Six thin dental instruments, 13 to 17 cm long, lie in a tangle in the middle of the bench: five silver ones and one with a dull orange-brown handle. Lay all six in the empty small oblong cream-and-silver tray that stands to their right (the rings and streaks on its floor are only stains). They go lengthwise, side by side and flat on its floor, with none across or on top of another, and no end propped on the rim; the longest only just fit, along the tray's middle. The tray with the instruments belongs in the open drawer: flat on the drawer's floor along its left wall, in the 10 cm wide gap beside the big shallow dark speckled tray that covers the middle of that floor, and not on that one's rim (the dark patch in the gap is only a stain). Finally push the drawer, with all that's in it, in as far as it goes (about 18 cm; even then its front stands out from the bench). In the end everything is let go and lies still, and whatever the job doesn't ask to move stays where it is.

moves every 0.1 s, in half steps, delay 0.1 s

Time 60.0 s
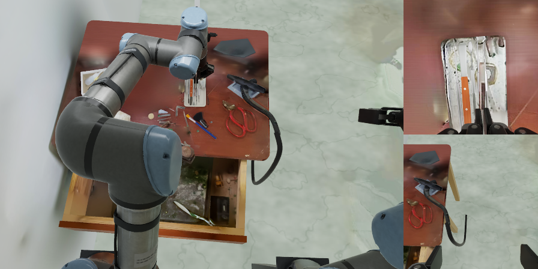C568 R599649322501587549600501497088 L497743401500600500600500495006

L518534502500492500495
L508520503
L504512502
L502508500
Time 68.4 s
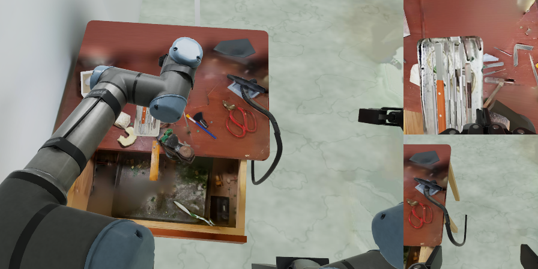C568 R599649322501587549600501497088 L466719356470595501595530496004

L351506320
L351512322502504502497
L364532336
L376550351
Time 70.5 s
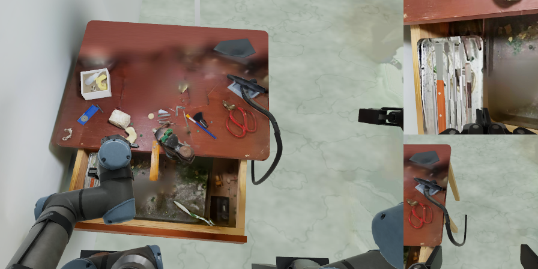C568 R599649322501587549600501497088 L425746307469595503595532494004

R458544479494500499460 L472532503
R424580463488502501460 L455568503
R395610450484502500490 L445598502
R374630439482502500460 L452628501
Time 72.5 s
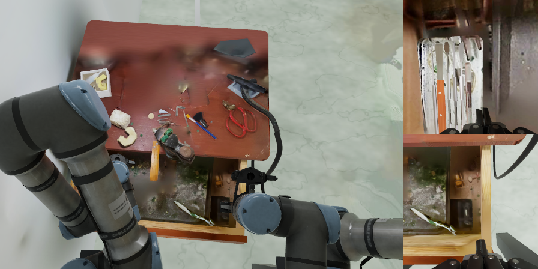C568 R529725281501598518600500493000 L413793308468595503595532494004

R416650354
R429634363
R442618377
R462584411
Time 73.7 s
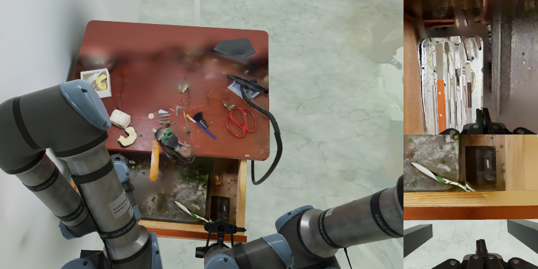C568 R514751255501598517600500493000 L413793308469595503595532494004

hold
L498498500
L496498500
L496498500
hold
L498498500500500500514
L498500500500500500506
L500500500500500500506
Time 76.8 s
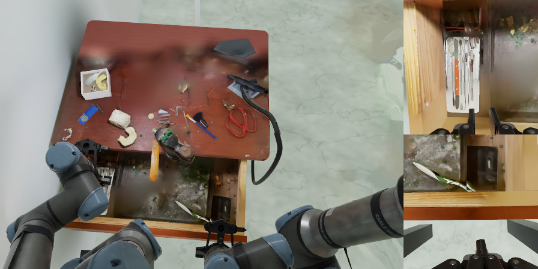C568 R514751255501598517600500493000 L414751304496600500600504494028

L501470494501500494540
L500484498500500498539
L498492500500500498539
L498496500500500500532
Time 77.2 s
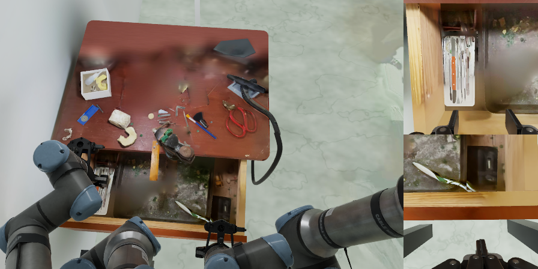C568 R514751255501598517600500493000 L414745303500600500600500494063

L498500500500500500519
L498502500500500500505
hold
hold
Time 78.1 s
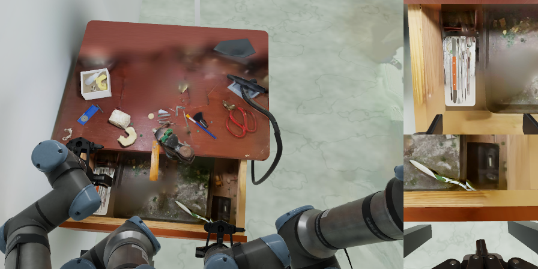C568 R514757255501598517600500493000 L414745303500600501600500494088

R504570539
R506544557
R506524571
R507512595
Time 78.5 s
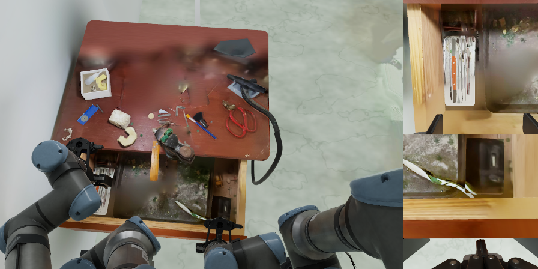C568 R514766259501598517600500493000 L414745303500600501600500494088

R509506618
R509502632
R510500644
R511500650
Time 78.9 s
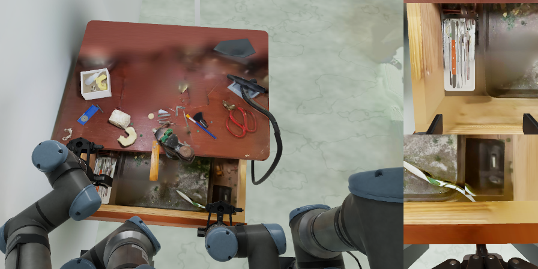C568 R515768271501599517600500493000 L414745303500600500600500494088

R513500652
R511500648
R512500642
R508500606
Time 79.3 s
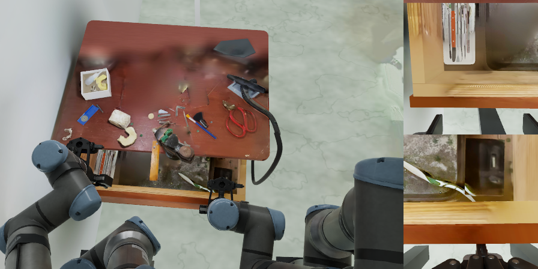C568 R516768289501598517600500493000 L414745303500600500600500494088

R506498571
R503498541
R502498520
R499500510
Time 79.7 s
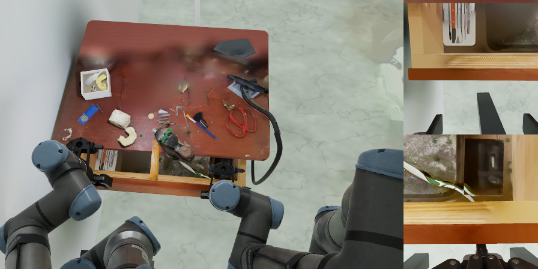C568 R517768299501598517600500493000 L414745303500600500600500494088

R500500504
hold
hold
R498500502
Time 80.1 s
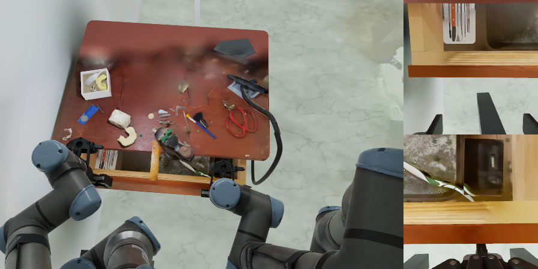C568 R517768300501598517600500493000 L414745303500600500600500494088

R500500504
R499500506
R499500506
R500500504
R500500504
R501500506
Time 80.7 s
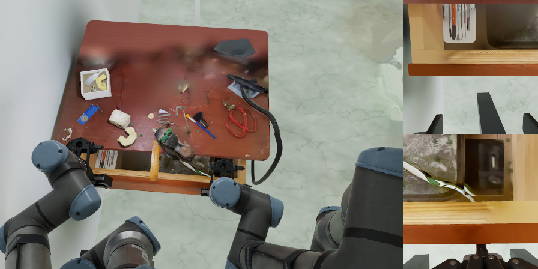C568 R517768301501598517600500493000 L414745303500600501600500494088

R501500506
R501500508
R501500506
R501500506
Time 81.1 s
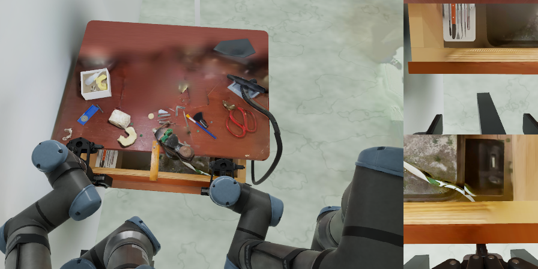C568 R517768302501598517600501493000 L414745303500600501600500494088

R501500506
R502500504
R501500506
R501500506
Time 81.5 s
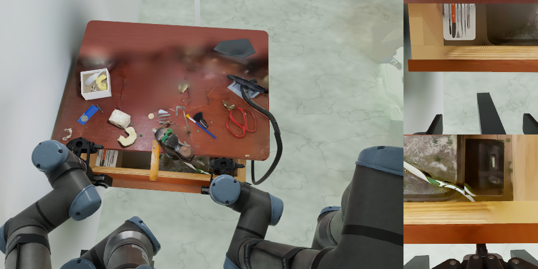C568 R517768303501598517600501493000 L414745303500600501600500494088

R501500506
R501500506
R501500506
R501500506
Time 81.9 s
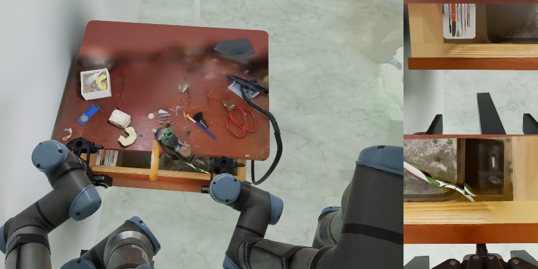C568 R517768303501598517600501493000 L414745303500600501600500494088

R501500506
R501500506
R501500506
R501500508
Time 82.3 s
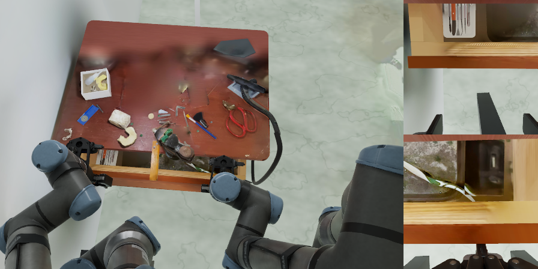C568 R517768304501599517600501493000 L414745303500600501600500494088

R500500500
hold
R500500498
R500498496
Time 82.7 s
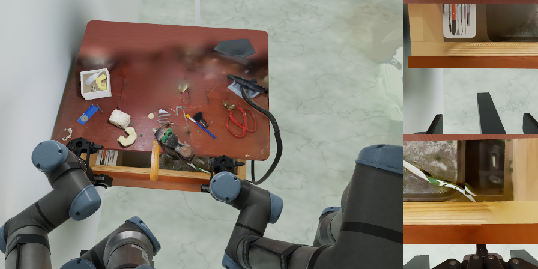C568 R517768304501599517600501493000 L414745303500600501600500494088

R501498494
R501498492
R501500492
R500496482
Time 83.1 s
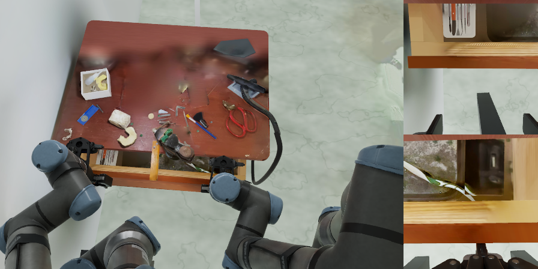C568 R517768304501598517600501493000 L414745303500600501600500494088

R499494472
R498492466
R499472454498500500540
R498452445498500500540
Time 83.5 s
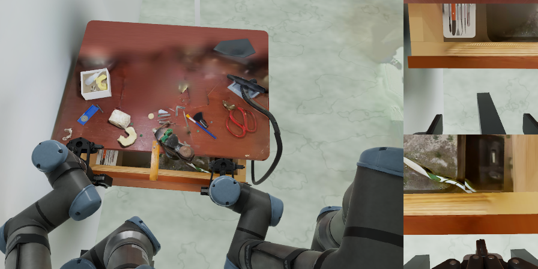C568 R517767301501598517600501493000 L414745303500600501600500494088

R498414445498500500540
R498384447498500500540
R501372460500500500540
R499366474500500500540
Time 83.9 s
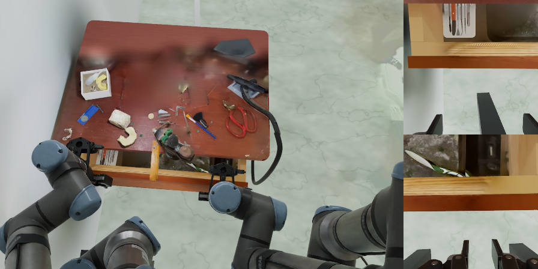C568 R516758295501599517600500492035 L414745303500600501600500494088

R502398484500500500540
R503430490500498500540
R503460494500498500538
R502480496500498500523
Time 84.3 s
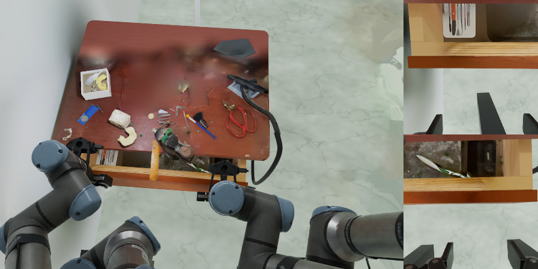C568 R516745293501599517600501492071 L414745303500600501600500494088

R500492498500500500510
R500496498500500500508
hold
hold
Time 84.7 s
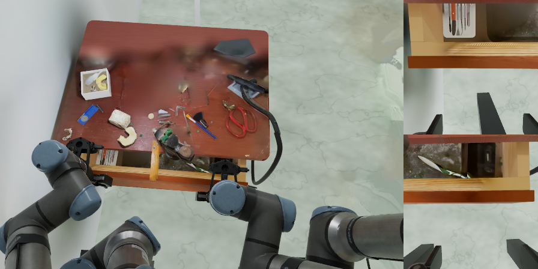C568 R517744293501599517600501493088 L414745303500600501600500494088

hold
hold
hold
hold
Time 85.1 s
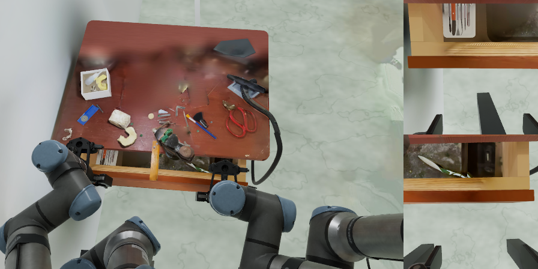C568 R516743292500599517600501493088 L414745303500600501600500494088

hold
hold
hold
hold
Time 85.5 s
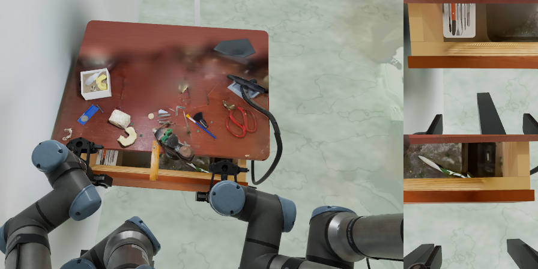C568 R516743293500599517600501493088 L414745303500600501600500494088

hold
hold
hold
hold
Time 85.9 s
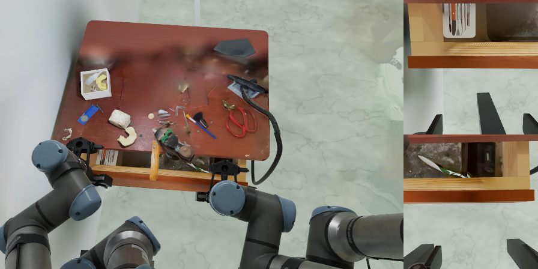C568 R516744292500599517600501493088 L414745303500600501600500494088

done
